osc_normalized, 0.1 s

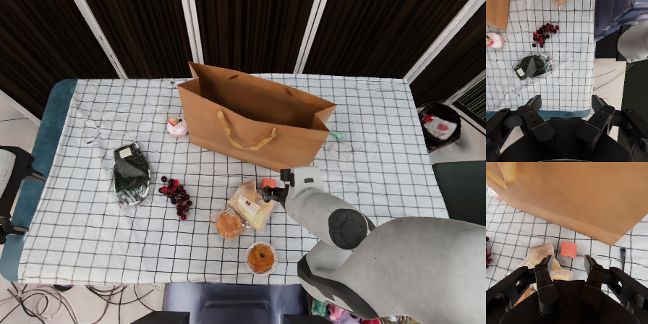R 446 -103 98, 45 23 -86, 16 -97 -18, 54. L 330 385 354, -1 1 -100, -100 1 1, 85. Camera 234 11 840, 37 -1 -93, 3 -100 3

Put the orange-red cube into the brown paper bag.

[0.001, 0.000, -0.004, 0.000, 0.000, 0.000, -0.27, 0.000, 0.000, 0.000, 0.000, 0.000, 0.000, -1.00]
